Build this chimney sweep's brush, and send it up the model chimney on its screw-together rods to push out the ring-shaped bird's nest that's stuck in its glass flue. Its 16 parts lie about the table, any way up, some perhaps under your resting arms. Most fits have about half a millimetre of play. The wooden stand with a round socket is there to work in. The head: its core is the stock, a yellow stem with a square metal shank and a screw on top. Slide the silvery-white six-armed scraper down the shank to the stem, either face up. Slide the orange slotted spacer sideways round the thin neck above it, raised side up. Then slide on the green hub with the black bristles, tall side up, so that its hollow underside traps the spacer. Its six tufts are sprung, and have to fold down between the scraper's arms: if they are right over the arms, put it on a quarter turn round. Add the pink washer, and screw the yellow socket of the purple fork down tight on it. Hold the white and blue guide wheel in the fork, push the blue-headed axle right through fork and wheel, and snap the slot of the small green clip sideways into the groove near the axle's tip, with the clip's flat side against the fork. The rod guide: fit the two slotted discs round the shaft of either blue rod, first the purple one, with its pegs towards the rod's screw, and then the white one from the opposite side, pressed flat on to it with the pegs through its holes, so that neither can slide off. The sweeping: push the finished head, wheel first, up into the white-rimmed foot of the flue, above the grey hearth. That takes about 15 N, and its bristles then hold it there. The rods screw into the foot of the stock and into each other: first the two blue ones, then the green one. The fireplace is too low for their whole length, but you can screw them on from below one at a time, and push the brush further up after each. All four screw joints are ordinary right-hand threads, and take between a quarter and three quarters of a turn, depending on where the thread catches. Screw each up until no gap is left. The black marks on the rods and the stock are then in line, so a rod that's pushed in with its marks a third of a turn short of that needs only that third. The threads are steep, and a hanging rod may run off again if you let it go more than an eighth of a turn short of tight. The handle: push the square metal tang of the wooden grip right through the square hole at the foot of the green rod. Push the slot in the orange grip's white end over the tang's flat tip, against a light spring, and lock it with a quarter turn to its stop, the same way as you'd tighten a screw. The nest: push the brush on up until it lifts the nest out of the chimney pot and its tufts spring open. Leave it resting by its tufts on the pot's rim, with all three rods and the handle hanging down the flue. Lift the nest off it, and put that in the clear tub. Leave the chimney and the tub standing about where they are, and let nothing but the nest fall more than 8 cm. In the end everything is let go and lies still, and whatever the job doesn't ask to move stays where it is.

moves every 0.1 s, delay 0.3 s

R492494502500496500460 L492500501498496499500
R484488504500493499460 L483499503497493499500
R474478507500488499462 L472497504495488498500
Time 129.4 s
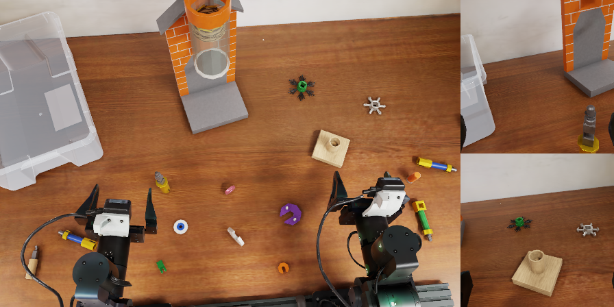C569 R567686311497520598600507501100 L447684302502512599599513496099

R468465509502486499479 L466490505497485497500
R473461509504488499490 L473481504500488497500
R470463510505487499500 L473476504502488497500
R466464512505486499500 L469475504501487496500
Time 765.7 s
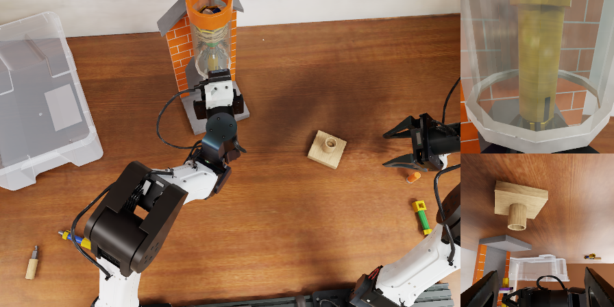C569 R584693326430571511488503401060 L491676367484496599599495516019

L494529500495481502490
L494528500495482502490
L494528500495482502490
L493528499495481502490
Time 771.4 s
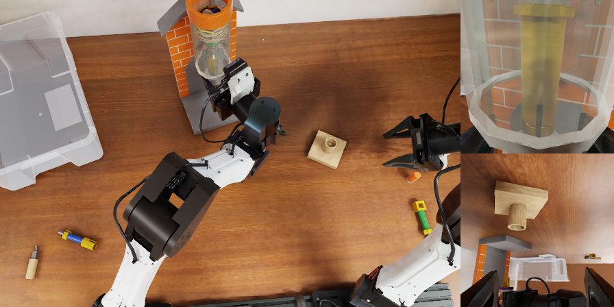C569 R584693326430571511488503401060 L491676367440499580580494560058

L508510482495499504500
L504511485495499505500
L504510485495499505500
L504510486494499506500
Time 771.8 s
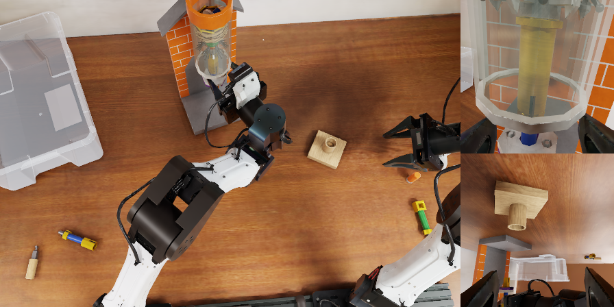C569 R584693326430571511488503401060 L494675364441498580580489559058

L505511486493499506500
L505510488493499506500
L504509488494499505500
L504509488494499505500
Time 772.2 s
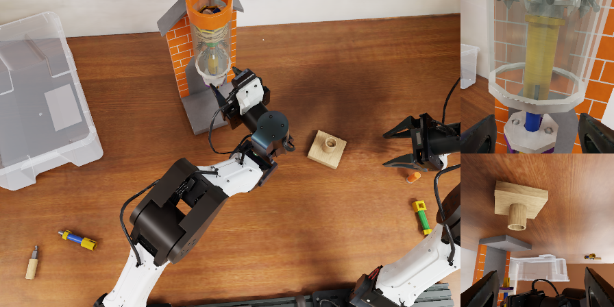C569 R584693326430571511488503401060 L496675361440498580579487560058

L504509487495499505500
L503509488495499505500
L502510491494500506500
L500512493493500507500
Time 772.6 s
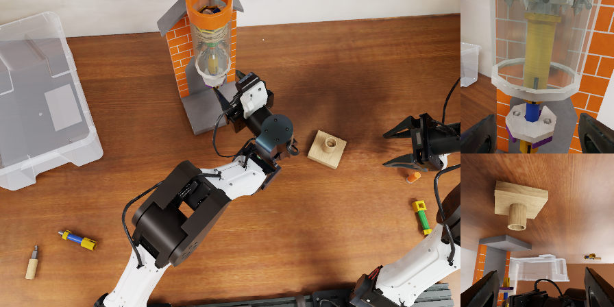C569 R584693326430571511488503401060 L497675359439498580579487560058

L500511494493500507500
L500510494494500506500
L500509494494500506500
L500509494494500506500
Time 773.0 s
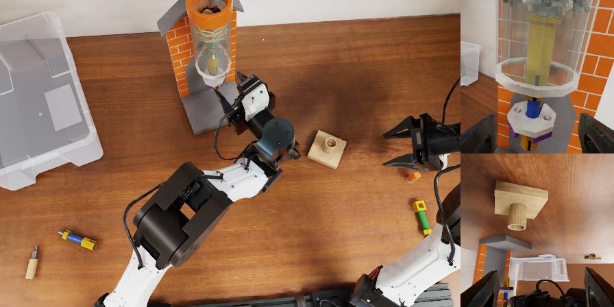C569 R584693326430571511488503401060 L498675358439498579579487560058

L500509494495500506500
L500509494495500506500
L500510494494500506500
L501512495493500507500
L501511495494500506500
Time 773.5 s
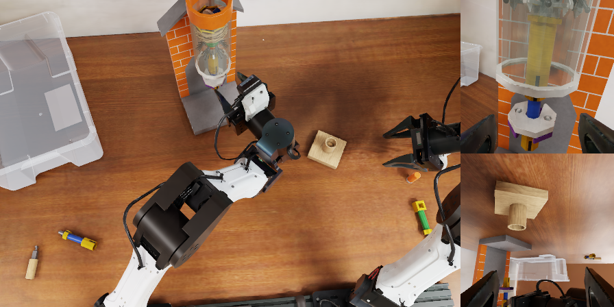C569 R584693326430571511488503401060 L498674357439498579579486560058

L500510494494500506500
L501510494494500505500
R498502502502497497481 L506500488492501508474
R495504504505494495481 L512488481490502510474
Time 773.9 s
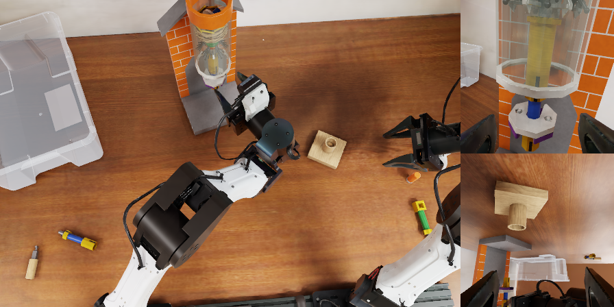C569 R584693326430571511488503401060 L498674357439498579579488560058

R492505505507491493491 L516478473489503512487
R489505503508489492500 L515473469489503513500
R487503502509488491500 L513475469487503515500
R491501500507491493500 L507489477487501515500
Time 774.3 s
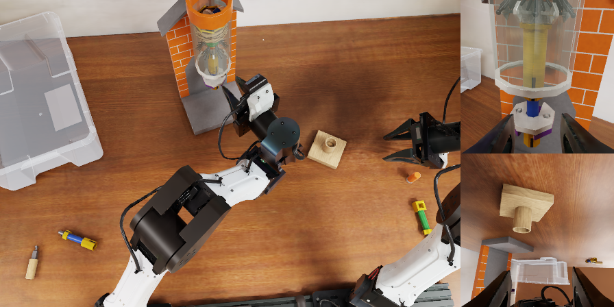C569 R585694328432572513489507401042 L501671355441499581581495559033

R491501500507490492500 L505488476490501513500
R491502501507490492500 L504486473490501514500
R488502502509488491500 L506482468487502518500
R490501501507490492500 L504488474488502516500
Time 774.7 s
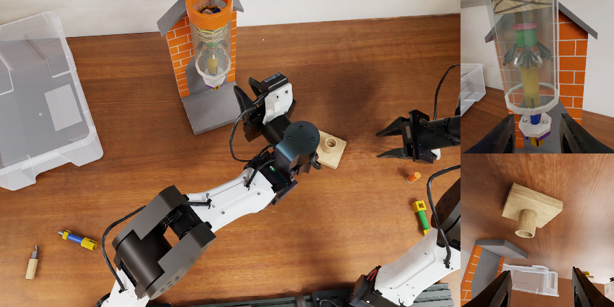C569 R582695330436575514498517401042 L506660348445500583583506555032

R489501502509489491500 L496486477488503517500
R487503505511486489500 L489485479487504519500
R485502505512486488500 L481496493488505514500
R486501504511486489500 L476507509491505507500
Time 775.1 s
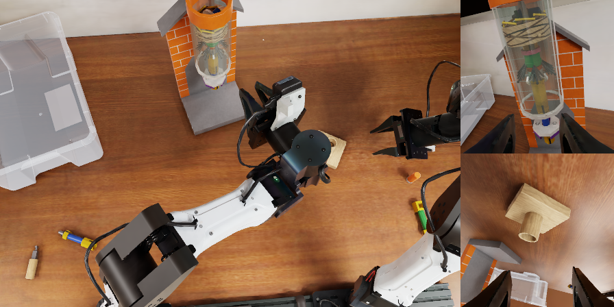C569 R580696333440579516508525404042 L508651340448501585584519551032

R489500503510488490500 L474521522493506500500
R492500501507491492500 L481526521494505500500
R491500501506491492500 L481530518492505499500
R490500503508490492500 L478532517490506499500
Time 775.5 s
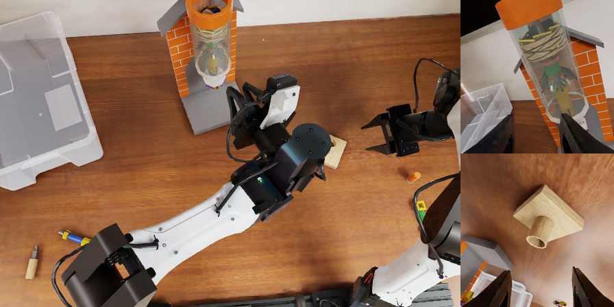C569 R576697336446582520523537410042 L501646338450504586582534546032

R488500504510489491500 L470533519490505497500
R490499501507491493500 L477527514492504497500
R490498501507491492500 L479531509490504496500
R490498503509490491500 L476536506487504496500
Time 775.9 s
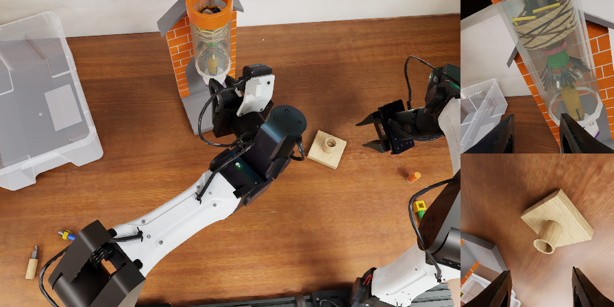C569 R574697339450584523532543416042 L493652345453511588584535541032

R488498504510489491500 L468540507486502494500
R490498501507491493500 L475532505490502494500
R490498502508492492500 L477534501489501493500
R489498503509491491500 L474538496487501493500
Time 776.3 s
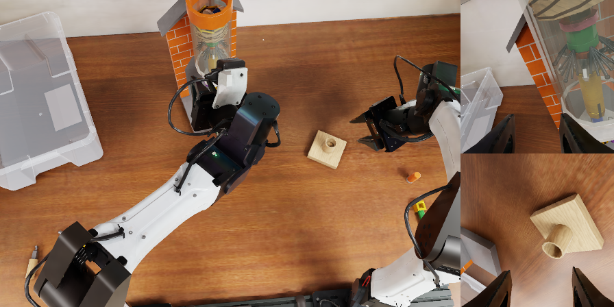C569 R571697341453584527542548423042 L484657349455521587587534537032

R486496504511490491500 L467543495485499491500
R490497501507492493500 L476534496488500493500
R489497501508492492500 L478534492488499492500
R487496504510490491500 L476538487486498491500
